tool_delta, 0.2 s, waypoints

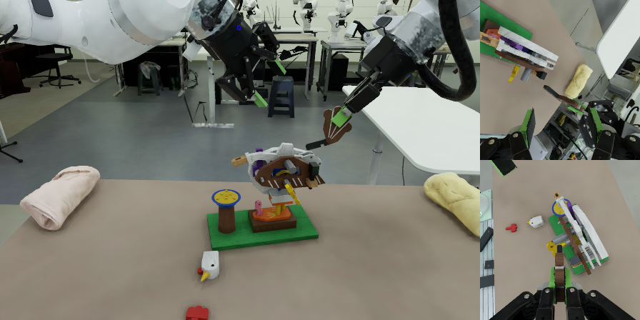R 203 232 648, -64 77 -2, 22 21 95, 11. L 59 168 642, 58 74 33, 50 -65 57, 70. Camera 541, 0 45 89, 100 0 0

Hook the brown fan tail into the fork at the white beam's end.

R475555484505496469489 L502503501500501501499
